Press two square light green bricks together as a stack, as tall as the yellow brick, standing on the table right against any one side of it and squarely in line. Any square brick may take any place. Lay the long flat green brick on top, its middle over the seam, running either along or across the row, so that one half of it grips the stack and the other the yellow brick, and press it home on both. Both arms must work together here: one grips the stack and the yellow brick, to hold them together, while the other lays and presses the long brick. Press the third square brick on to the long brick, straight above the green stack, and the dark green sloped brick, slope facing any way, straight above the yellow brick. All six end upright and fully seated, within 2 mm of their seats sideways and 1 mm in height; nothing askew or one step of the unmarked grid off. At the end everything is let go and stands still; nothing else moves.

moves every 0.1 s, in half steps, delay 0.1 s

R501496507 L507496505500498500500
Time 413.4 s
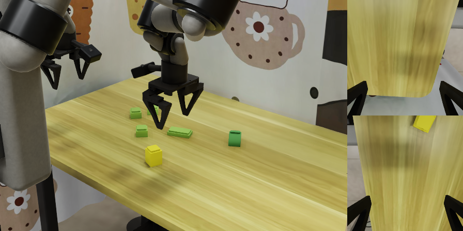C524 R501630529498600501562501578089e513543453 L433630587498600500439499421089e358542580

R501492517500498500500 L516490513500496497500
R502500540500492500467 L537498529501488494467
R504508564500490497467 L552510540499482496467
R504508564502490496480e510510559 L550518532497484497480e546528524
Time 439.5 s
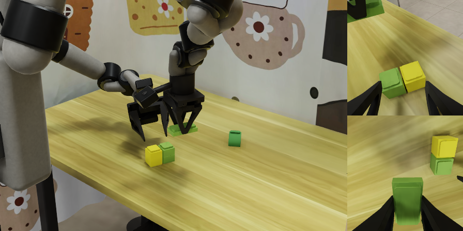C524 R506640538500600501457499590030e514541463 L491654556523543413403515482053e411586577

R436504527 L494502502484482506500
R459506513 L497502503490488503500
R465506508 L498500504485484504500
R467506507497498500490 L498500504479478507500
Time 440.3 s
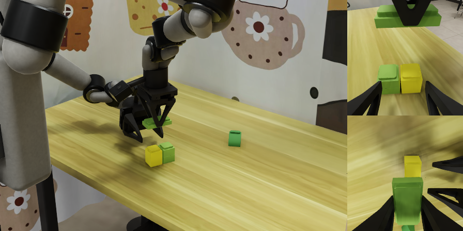C524 R491639546500600502454498589031e515545470 L489655557541527413409502458053e403590577

R498508491 L503512503493492501500
R498506494 L503508500
L506506501
L506506501
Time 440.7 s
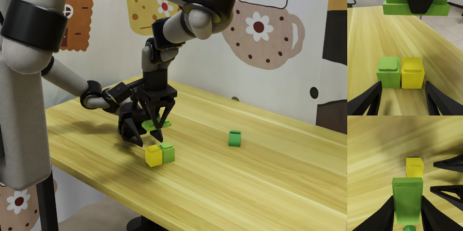C524 R491640545500600500454499589031e515545470 L489658558545525414412499453053e403592575

L503506497
L502506496
hold
hold
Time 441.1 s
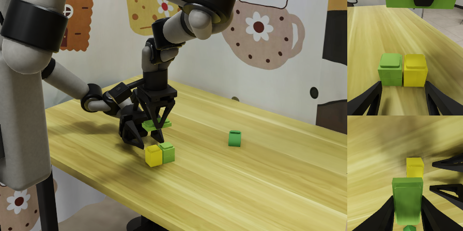C524 R491640545500600500454500589031e515545470 L489660558545524414412499453053e405593574

L502496499
hold
hold
hold
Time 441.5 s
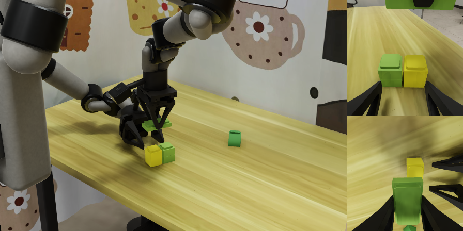C524 R491640545500600500454500589031e515545470 L489660558545524414412499453053e405594574

hold
hold
L505506493500500500479
R501502502 L510512487500502500479
R500504500 L510512481500502500488
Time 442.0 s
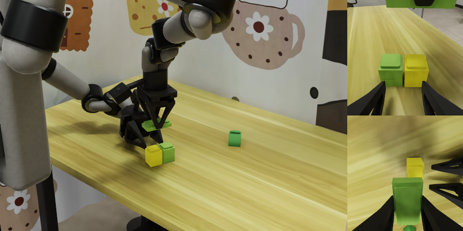C524 R491640545500600500454500589031e515545470 L490660558545525414412500453044e406594574

R500506500 L511506478
R501506502 L507502486
R500508503 L504502489
R503508503 L504502492
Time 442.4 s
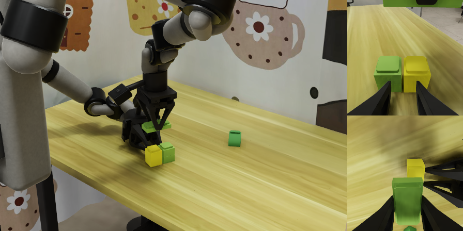C524 R491641545500600500454500589031e515546470 L491662555544525414411500455031e408595572

R500508503 L502502496
R500508503 L500502503500498500540
R500508503 L498500504500498500540
R501508504 L497500505500498500535
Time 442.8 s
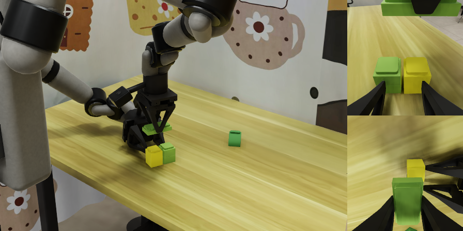C524 R491642545500600499454501589031e515546471 L491662554543524413411500455044e408595572

R501508504 L498502504500498500515
R499508506503500500490 L501500502500500500506
R497506505 L503500497
R498506507 L509500485
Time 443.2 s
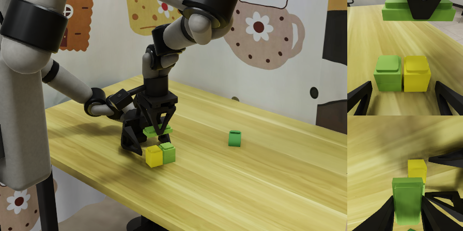C524 R491644544501600499454501589031e515547471 L491662555544525414411500455078e408595572

R499506506 L515500474
R499506506 L512500477
R499506506506502501490 L507500486
R499506506 L504502492
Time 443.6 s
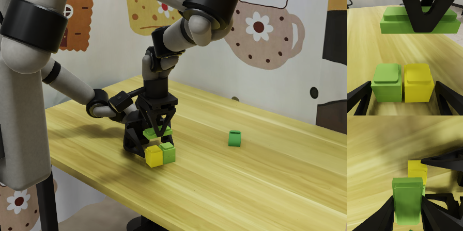C524 R492645544501600500454501589031e515548471 L493661552544524413411501455078e408595572

R498506504 L502504493498498501494
R498506504 L502504499500498503494
R499504506 L499504498500498503491
R499504506 L500502500500500503495
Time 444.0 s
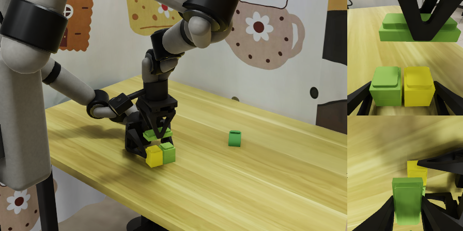C524 R492646544501600500454500589031e515548471 L493661551544524413411501455072e408595572

R499508508 L501500502498498501491
R500512510 L501500502498498501494
R499512511
R500510510
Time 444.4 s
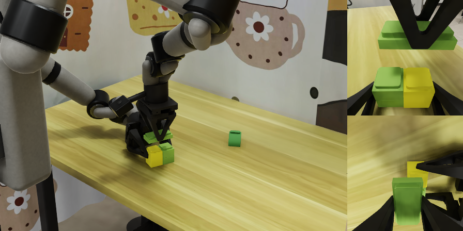C524 R492648545501600500455500589031e515550472 L494662550544524413411500455064e408595572

R499510511
R502510512
R499508511
R499504511
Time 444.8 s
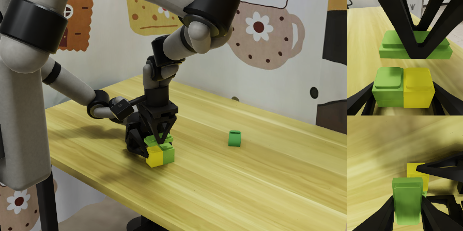C524 R492650545501600500455501589031e515551473 L494662550544524413411500455064e408595572

R499500511
R500498510
R501498507
R499498508
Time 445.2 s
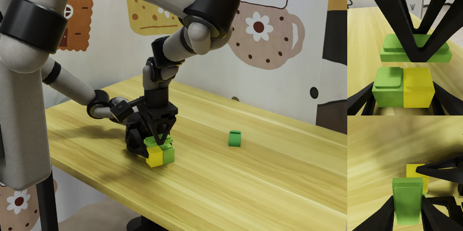C524 R492651545501600500455500589031e515552473 L494662550544524413411500455064e408595572

R501498504
hold
hold
hold
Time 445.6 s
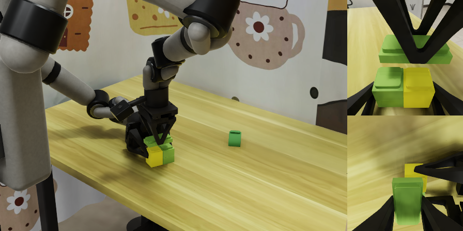C524 R492651546501600501455499589031e515552473 L494662550544524413411500455064e408595572

hold
R503506510
R504512517
R500516518
R495516512
R496516508
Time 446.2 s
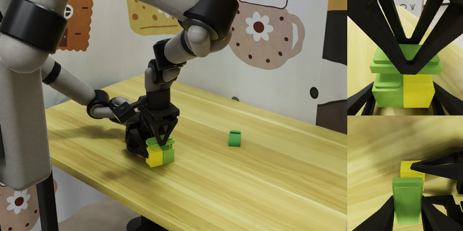C524 R493654548501600501455500589031e515554475 L494662550544524413411500455064e408595572

R499516508
R499510508
R498506507
R498502504
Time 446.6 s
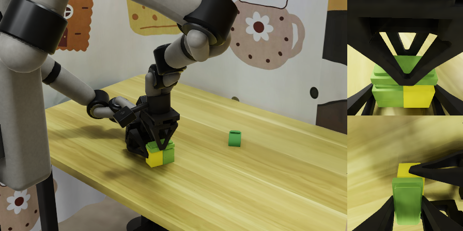C524 R493656549501600501455500589031e515556477 L494662550544524413411500455064e408595572

R498504504
R498506501
R498508501
R499510498
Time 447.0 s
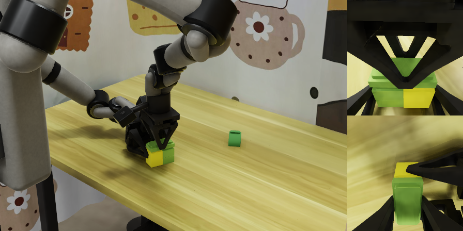C524 R493657550501600501455499589031e515556477 L494662550544524413411500455064e408595572

R499510496
R498514491
R498516488497500500490
R500516487
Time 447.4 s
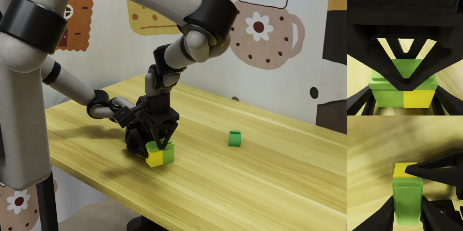C524 R493657550501600502454499589031e515557477 L494662550544524413411500455064e408595572

R500518484494502502490
R499522483493502501490
R499524480491502502490
R498524478491502502490
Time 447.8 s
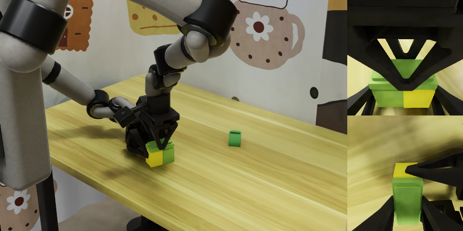C524 R493657550500600501454499589031e515557477 L494662550544524414411500454064e408595572

R498524478493502501490
R498524478493502501490
R498524478493502501490
R498524478494502502490
R499524480494502502490
R498524478493502501490
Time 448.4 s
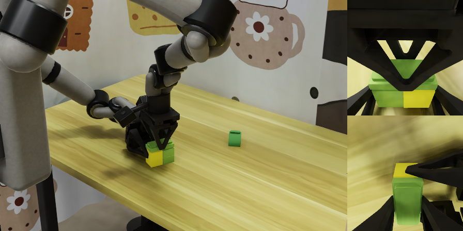C524 R493657550500600501453499588031e515557478 L494662550544524414411500454064e408595572

R498524478493504501490
R498524478493504501490
R500516482496504501490
R501510486496504501490
R502512480493504501490
R501514476494504499490
R501514476496504501490
R500518474496504501490
